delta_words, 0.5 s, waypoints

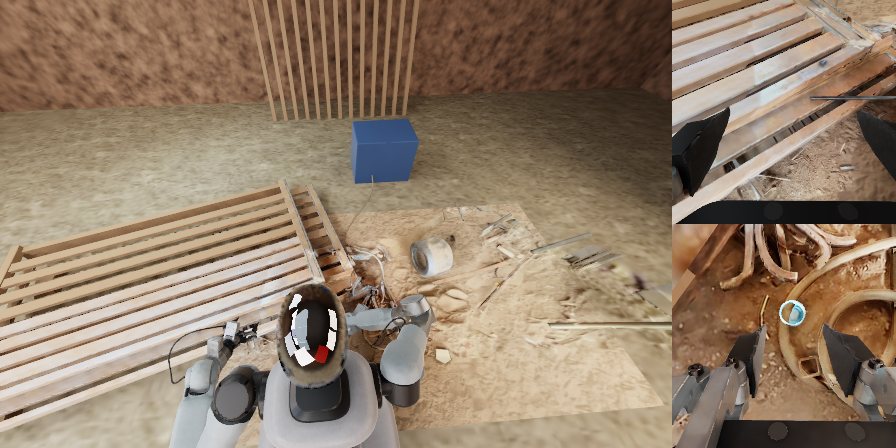R 147 1479 515, 29 86 41, 82 0 -58, 43. L -390 1126 375, 17 58 80, 98 0 -21, 92. Camera 1562, 0 77 63, 100 1 0

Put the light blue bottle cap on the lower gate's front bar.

R right 11 down 59 away 15 cw 6 open 1
